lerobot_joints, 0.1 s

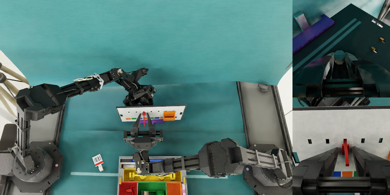R joints 3 48 -8 -90 91 130, 186 30 127, 100 3 3, 3 -100 0, 24. L joints 44 30 0 -59 64 -5, 226 3 107, -45 -63 -63, 1 -71 71, 17. Camera -147 -4 1031, 42 3 -91, 2 -100 -2
{"right_j1.pos": 2.7, "right_j2.pos": 48.5, "right_j3.pos": -8.4, "right_j4.pos": -90.2, "right_j5.pos": 91.2, "right_j6.pos": 129.8, "right_grip.pos": 39, "left_j1.pos": 44.1, "left_j2.pos": 30.0, "left_j3.pos": 0.4, "left_j4.pos": -58.5, "left_j5.pos": 63.7, "left_j6.pos": -5.3, "left_grip.pos": 28}

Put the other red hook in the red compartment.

{"right_j1.pos": 2.5, "right_j2.pos": 48.3, "right_j3.pos": -8.1, "right_j4.pos": -90.5, "right_j5.pos": 91.2, "right_j6.pos": 129.5, "right_grip.pos": 39, "left_j1.pos": 44.1, "left_j2.pos": 30.3, "left_j3.pos": 0.7, "left_j4.pos": -58.4, "left_j5.pos": 63.3, "left_j6.pos": -4.9, "left_grip.pos": 0}
